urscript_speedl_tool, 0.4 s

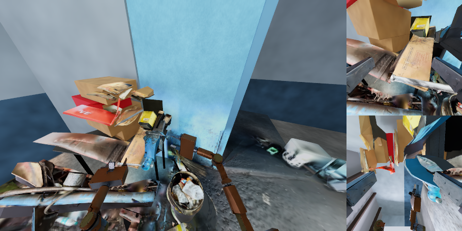R -4 463 479, -89 0 46, 0 100 0, 84. L -350 559 399, -13 15 98, 99 0 13, 84. Base. Camera 739, 0 49 87, 100 0 0

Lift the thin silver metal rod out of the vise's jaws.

speedl(in_tool([0.000, 0.000, 0.000, 0.00, 0.00, 0.00]), a=5) # right
rq_move(1) # right
speedl(in_tool([0.000, 0.000, 0.000, 0.00, 0.00, 0.00]), a=5) # left
rq_move(1) # left
set_base([0.026, -0.031, 0.014])
